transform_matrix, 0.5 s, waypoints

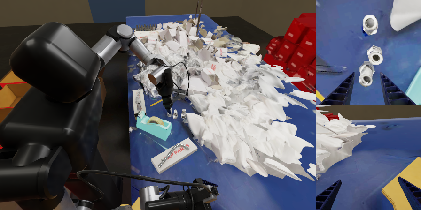R 535 -222 109, 95 15 -27, 15 -99 0, 103. L 403 308 53, 27 -2 -96, -10 -100 -1, 48. Camera 281 -384 778, 5 71 -70, 100 -6 1
right matrix: 0.271 0.155 0.950 0.535 0.043 -0.988 0.149 -0.222 0.962 0.001 -0.275 0.109; gripper: 0.103
left matrix: 0.959 -0.096 0.265 0.403 -0.094 -0.995 -0.020 0.308 0.266 -0.006 -0.964 0.053; gripper: 0.048

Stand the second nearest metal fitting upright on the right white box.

left matrix: 0.959 -0.097 0.266 0.403 -0.093 -0.995 -0.027 0.308 0.267 0.001 -0.964 0.048; gripper: 0.009
